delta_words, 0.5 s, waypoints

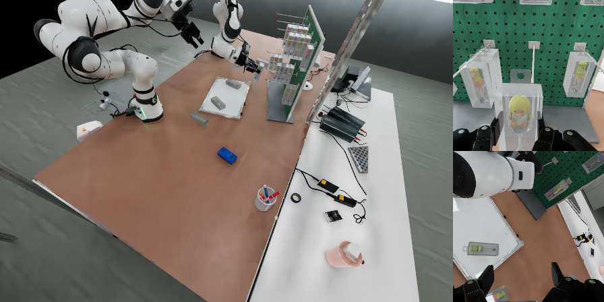R -123 448 1060, 68 72 -14, 48 -58 -66, 76. L 256 635 1180, 91 40 -12, -13 -1 -99, 46. Camera 876, 4 80 60, 100 -6 0

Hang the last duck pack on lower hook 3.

R right 2 up 3 cw 1 close 1 L left 8 down 16 near 10 tipaway 2 cw 1 close 40
